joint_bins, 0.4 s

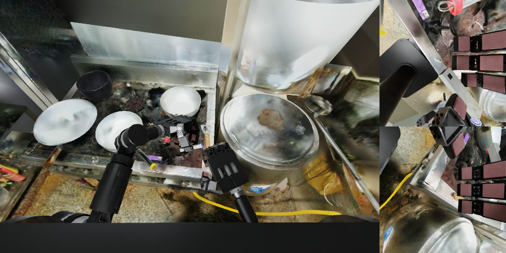R joints 103 -86 -148 -82 -102 37 110, 437 -67 129, 30 92 -27, 93 -34 -15, 38, tips -24 92 160, -33 129 158, -38 152 135, -35 170 109. L joints 56 113 90 62 149 48 29, 527 -1 150, -33 -93 -18, -61 7 79, 16, tips -20 -99 156, -24 -127 145, -40 -133 111, -39 -149 84. Torso joints 14. Base. Camera 115 0 871, 59 1 -81, 0 -100 -1

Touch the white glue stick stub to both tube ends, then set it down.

152 110 106 172 124 143 155 83 128 128 128 128 128 128 128 128 128 128 128 128 95 118 124 99 116 151 101 30 128 128 128 128 128 128 128 128 128 128 128 128 128 128 128 128
